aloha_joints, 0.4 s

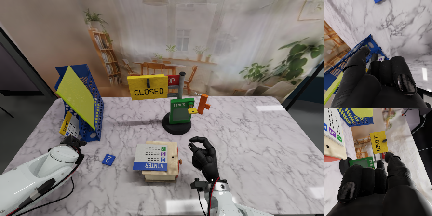R joints -88 -36 22 -118 24 -34 -66, 350 -119 242, 59 46 66, -80 28 52, 23, tips 19 -122 196, 20 -155 194, -3 -121 122, 12 -123 89, 27 -118 103. L joints 91 -27 -57 -111 -56 43 55, 432 371 97, 75 -35 -57, 8 90 -44, 20, tips -10 124 214, -17 150 198, -22 118 121, -8 119 114, 8 117 107. Camera 90 -12 704, 68 0 -73, 0 -100 0
[1.589, -0.463, -0.995, -1.934, -0.971, 0.748, 0.968, 0.21, -0.010, 0.124, 0.214, -0.017, 0.150, 0.198, -0.022, 0.118, 0.121, -0.008, 0.119, 0.114, 0.008, 0.117, 0.107, -1.537, -0.622, 0.385, -2.065, 0.416, -0.587, -1.155, 0.25, 0.019, -0.122, 0.196, 0.020, -0.155, 0.194, -0.003, -0.121, 0.122, 0.012, -0.123, 0.089, 0.027, -0.118, 0.103]

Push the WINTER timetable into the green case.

[1.571, -0.418, -0.969, -1.963, -0.978, 0.728, 0.786, 0.25, -0.009, 0.125, 0.214, -0.017, 0.150, 0.198, -0.022, 0.118, 0.121, -0.008, 0.119, 0.114, 0.008, 0.117, 0.107, -1.537, -0.622, 0.385, -2.065, 0.416, -0.587, -1.155, 0.28, 0.020, -0.122, 0.195, 0.020, -0.155, 0.194, -0.003, -0.121, 0.122, 0.012, -0.123, 0.089, 0.027, -0.118, 0.103]
